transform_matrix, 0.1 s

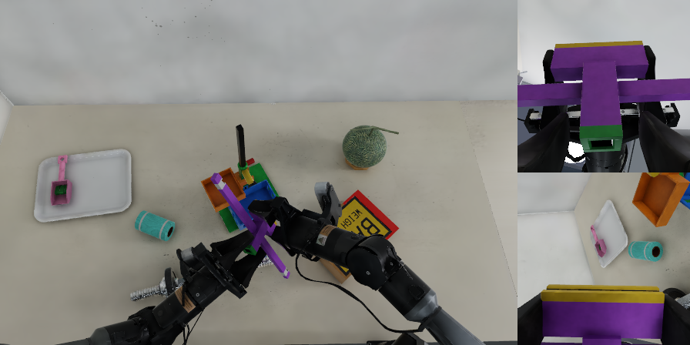R 243 -26 326, 47 72 -51, -32 -40 -86, 76. L 188 1 337, 61 -78 14, 29 39 87, 51. Camera -2 -7 1046, 43 -1 -90, -2 -100 0
right matrix: 0.824 -0.319 0.468 0.243 -0.565 -0.396 0.724 -0.026 -0.046 -0.861 -0.506 0.326; gripper: 0.076
left matrix: 0.737 0.294 0.609 0.188 0.491 0.386 -0.781 0.001 -0.464 0.875 0.140 0.337; gripper: 0.051

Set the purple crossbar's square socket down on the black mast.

right matrix: 0.824 -0.308 0.475 0.243 -0.565 -0.388 0.728 -0.027 -0.040 -0.869 -0.494 0.330; gripper: 0.035
left matrix: 0.729 0.297 0.617 0.185 0.498 0.388 -0.776 0.008 -0.470 0.872 0.136 0.335; gripper: 0.052
